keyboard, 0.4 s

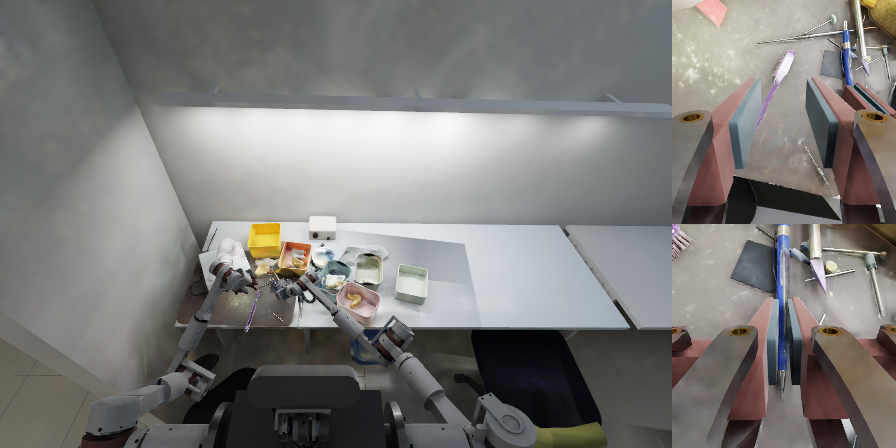R -202 1199 743, -31 83 47, 83 -1 55, 6. L -314 1108 702, 12 93 35, 90 -25 36, 29. Camera 1217, 2 72 70, 100 -3 0

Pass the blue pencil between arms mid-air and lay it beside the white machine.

R> a1 r6 s1 x6
